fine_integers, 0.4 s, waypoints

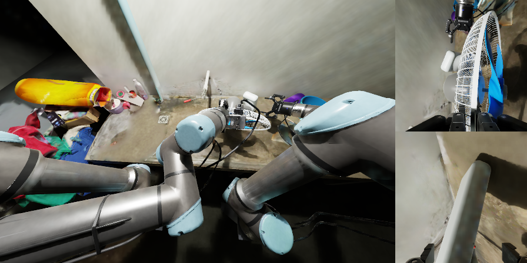R 659 -389 165, 58 70 -41, -68 15 -71, 87. L 414 -99 360, 70 -36 -61, -67 -3 -75, 14. Camera 91 -16 746, 50 8 -86, 8 -100 -5
65866,-38875,16538,-15489,12561,-149,8689,41369,-9920,36020,-16800,19344,-11625,1359

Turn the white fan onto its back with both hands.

70113,-38508,10911,-11663,15155,871,8760,41384,-9803,35631,-16789,19383,-11540,36
